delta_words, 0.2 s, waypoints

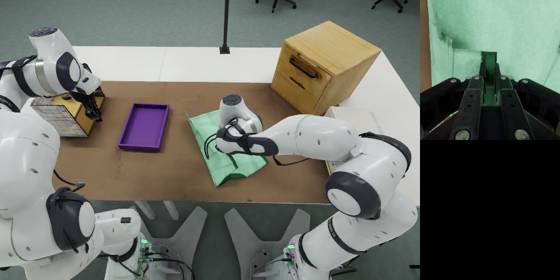R 76 923 561, 2 100 0, 86 -2 50, 12. L -442 668 571, 0 100 0, 36 0 -93, 34. Camera 1008, -1 83 56, 100 1 0

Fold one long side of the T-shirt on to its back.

R right 15 down 23 tipleft 1 close 12 L right 0 tipaway 0 open 1
